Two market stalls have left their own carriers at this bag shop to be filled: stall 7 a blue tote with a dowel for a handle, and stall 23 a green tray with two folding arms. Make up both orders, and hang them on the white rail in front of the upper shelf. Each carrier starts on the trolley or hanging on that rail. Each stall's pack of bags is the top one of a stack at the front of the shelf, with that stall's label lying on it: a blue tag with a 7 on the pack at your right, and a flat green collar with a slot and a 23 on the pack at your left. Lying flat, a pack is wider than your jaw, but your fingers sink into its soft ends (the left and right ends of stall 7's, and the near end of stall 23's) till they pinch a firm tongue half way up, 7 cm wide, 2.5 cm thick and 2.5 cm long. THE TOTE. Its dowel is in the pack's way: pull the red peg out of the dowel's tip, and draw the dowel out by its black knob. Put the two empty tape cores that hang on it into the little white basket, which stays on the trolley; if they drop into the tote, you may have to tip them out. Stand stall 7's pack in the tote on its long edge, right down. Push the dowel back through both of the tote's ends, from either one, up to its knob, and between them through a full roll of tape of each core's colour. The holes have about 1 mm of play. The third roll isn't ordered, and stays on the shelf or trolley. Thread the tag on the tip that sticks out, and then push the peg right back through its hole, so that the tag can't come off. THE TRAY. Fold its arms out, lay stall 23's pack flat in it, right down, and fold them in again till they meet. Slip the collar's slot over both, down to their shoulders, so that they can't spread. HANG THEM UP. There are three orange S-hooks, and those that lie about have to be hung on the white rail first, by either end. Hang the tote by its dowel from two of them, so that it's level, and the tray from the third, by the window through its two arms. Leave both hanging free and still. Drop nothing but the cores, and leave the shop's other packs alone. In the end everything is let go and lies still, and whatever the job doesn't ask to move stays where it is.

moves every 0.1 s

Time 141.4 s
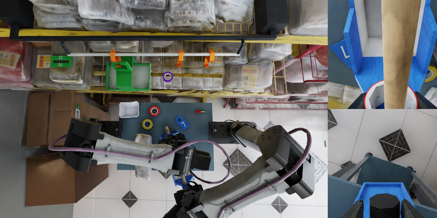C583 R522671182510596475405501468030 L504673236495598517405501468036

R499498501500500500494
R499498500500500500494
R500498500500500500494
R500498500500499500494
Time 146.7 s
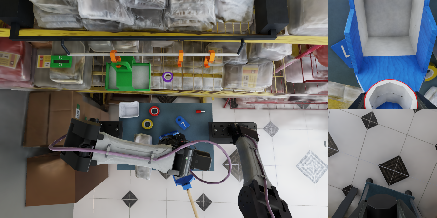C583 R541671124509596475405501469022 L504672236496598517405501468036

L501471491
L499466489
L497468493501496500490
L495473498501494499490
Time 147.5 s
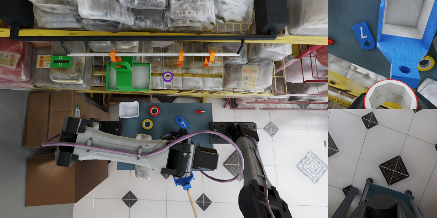C583 R541671124509596475405501469022 L506655241502599516413510452036

L464494538494484502490
L450507538491487508490
L440523535491487509490
L438530532493487507490
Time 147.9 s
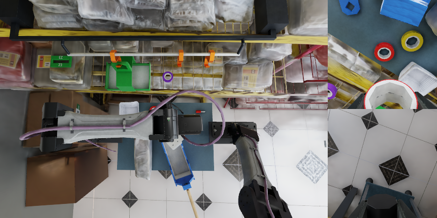C583 R541671124509596475405501469022 L490659256491599510423499436036

L442539525496486503490
L448545523499485500490
L452550522501483497490
L456552523502482496490
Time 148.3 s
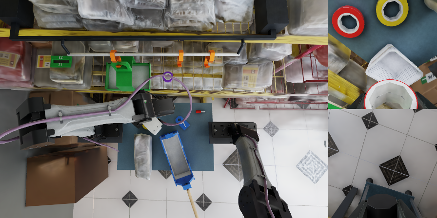C583 R541671124509596475405501469022 L469674264482598504437492423036

L460548522504481495490
L462545522507481494490
L472534517508485494490
L480524515508489494490
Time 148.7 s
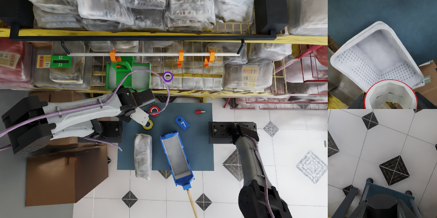C583 R541671124510596475405501468022 L454688269481598503454493411036

L495512511507494495490
L500506507505497496490
L502503504504499497490
L499502502502499498490
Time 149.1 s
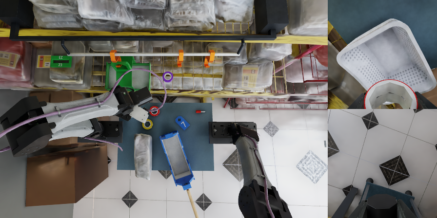C583 R541671124510596475405501468022 L454690271484599506457498410036

L498502500
L497502499
L497501499
hold
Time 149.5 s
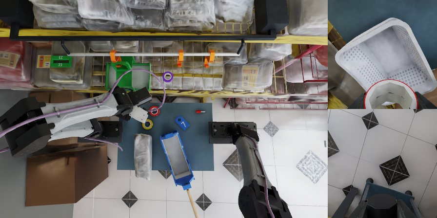C583 R541671124510596475405501468022 L453690271485599506457499410036

hold
hold
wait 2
L501507501
L502514502501500500490
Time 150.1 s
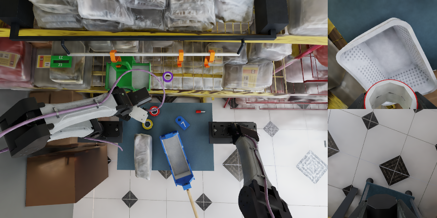C583 R541671124510596475405501468022 L453691271485599507458500409036

L502521502
L502524501
L503524502
L505523503
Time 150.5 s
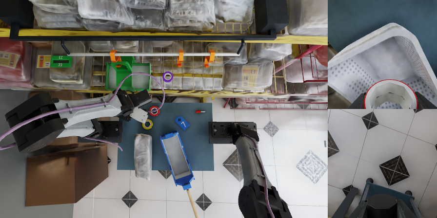C583 R541671124510596475405501468022 L452698271484598507458499409036

L505522503
L504521502
L504514502
L504508502
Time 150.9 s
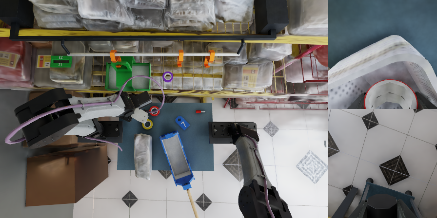C583 R541671124510596475405501468022 L453703271484599507458500409036

L504503502
L502502501
L500502500
L499502499
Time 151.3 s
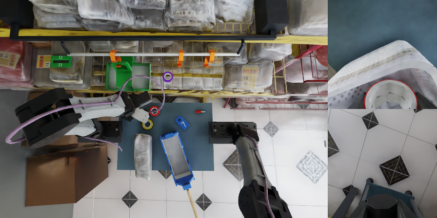C583 R541671124510596475405501468022 L453704272486599508458501409036

L499502499
hold
hold
hold
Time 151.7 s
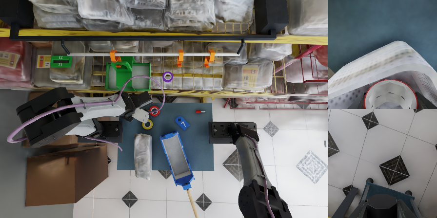C583 R541671124510596475405501468022 L453704272485599508458501409036

L500500500499501500515
L500500500499501500515
L500500500499501500514
L500500500499501500507
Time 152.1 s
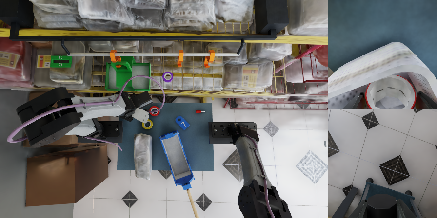C583 R541671124510596475405501468022 L453704272485599508458501409042

L501500500499501500507
L500500500499501500507
L500500500500500500507
L500500500500500500507
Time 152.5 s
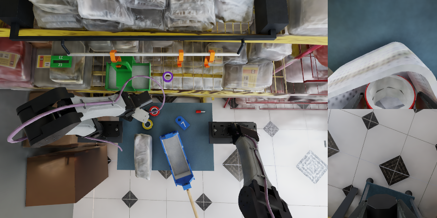C583 R541671124510596475405501468022 L453704272485599507457500410042

L500500500500500500507
L500500500500500500507
L500500500500500500496
hold
hold
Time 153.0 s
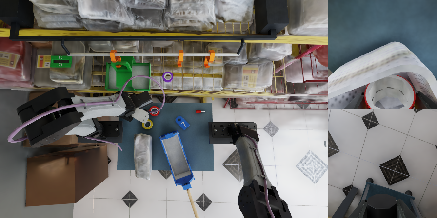C583 R541671124510596475405501468022 L453704272485599507457500410040

hold
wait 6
L499491500
L498483499500500501500
L498474499
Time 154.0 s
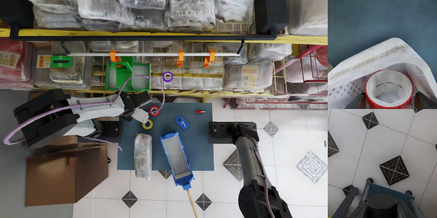C583 R541671124510596475405501468022 L453702272486599508457501410040

L499469499
L499470499
L497473498499500502500
L495482497
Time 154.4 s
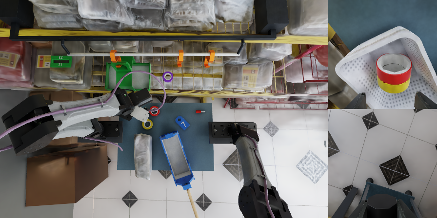C583 R541671124510596475405501468022 L455694272487599508457502410040

L495489496
L496494497
L498496499
L501496500
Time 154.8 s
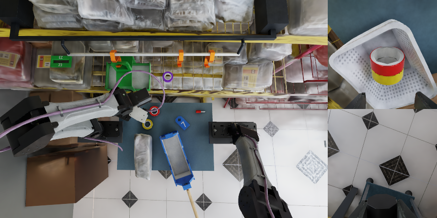C583 R541671124510596475405501468022 L453693272485599507457500410040

L501496500
L502496500
L502497500
hold
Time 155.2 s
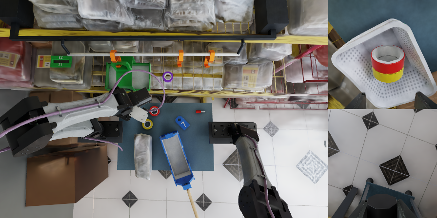C583 R541671124510596475405501468022 L453692272485599507457500410040

hold
hold
hold
L505494491498505500540
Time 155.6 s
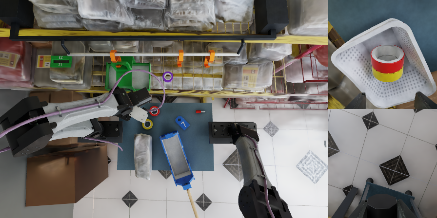C583 R541671124510596475405501468022 L453691271484599507457500410049

L509489481495510499540
L517478463492523498531
L520471449488532498511
L520464437486540497506
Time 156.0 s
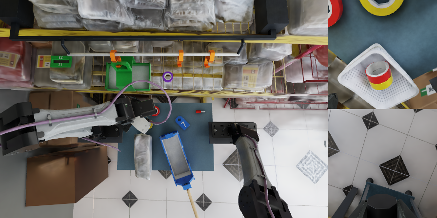C583 R541671124510596475405501468022 L461684261490599506435498424088

L517462432485543497500
L514465428484544496500
L513467426484545495500
L510474430484542495500
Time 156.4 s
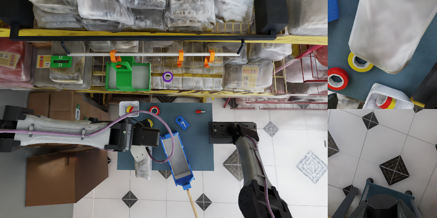C583 R541671124510596475405501468022 L468672239499600496407497463089

L509479434485540494500
L507486448488532496500
L505492460491525498500
L503498476494515500500
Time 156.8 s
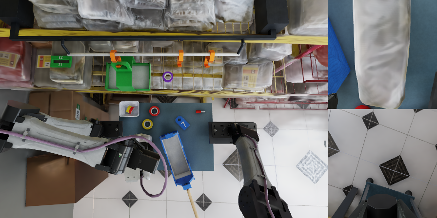C583 R541671124510596475405501468022 L470666224501599486400500494089

L502501487496509500500
L501502492497505500500
L502502494497504500500
L502502494497503500500
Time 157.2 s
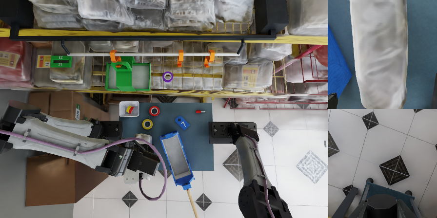C583 R541671124510596475405501468022 L470666223500599485400500498089

L502502494497503500500
L502502495
L502502496
L502501498
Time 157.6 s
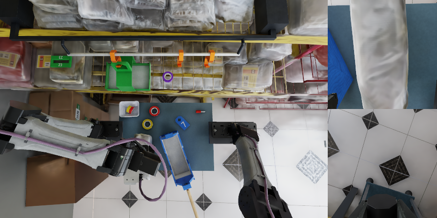C583 R541671124510596475405501468022 L471667221500598483400500500089

hold
hold
hold
hold
L503512498500499499500
